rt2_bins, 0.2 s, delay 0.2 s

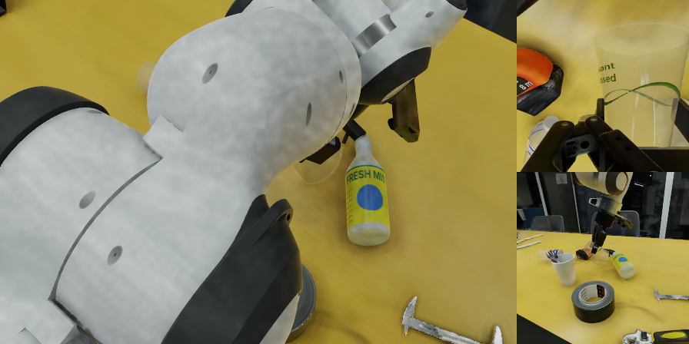R 556 148 95, -27 34 -90, -76 -65 -2, 66. Camera 124 -171 796, 41 38 -83, 69 -73 0

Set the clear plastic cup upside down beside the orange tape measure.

0 129 129 128 150 148 131 180
